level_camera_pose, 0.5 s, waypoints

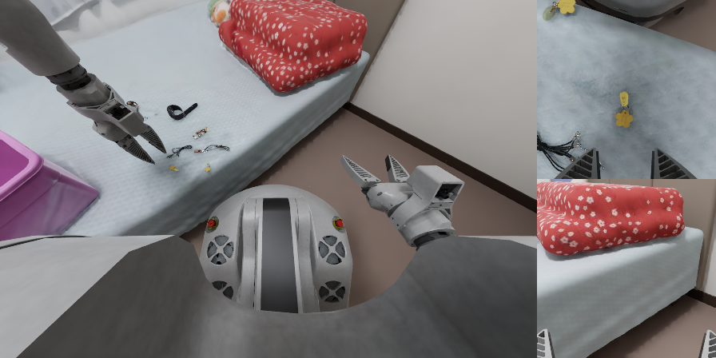R 282 361 252, 0 34 94, 100 -1 0, 119. L -382 412 307, 0 100 0, -48 0 -88, 41. Base. Head 0 62. Camera 482, 0 89 46, 100 0 0
R570590313500534594600499500119 L405603327500600500452500412041 B500500500 E500500

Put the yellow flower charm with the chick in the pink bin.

R571590313 L409608325500600500452500413042
